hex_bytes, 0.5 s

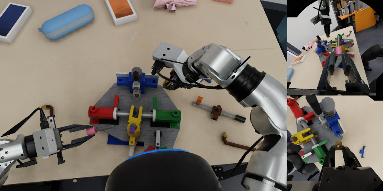R 70 542 320, -37 90 22, 51 0 86, 18. L -126 523 180, 92 20 33, 24 37 -90, 15. Camera 696, 0 89 46, 100 0 0

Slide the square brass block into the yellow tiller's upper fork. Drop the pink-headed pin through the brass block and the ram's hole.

90762091A93B80E595FFF7F58037FA7FC7F07FEFFF
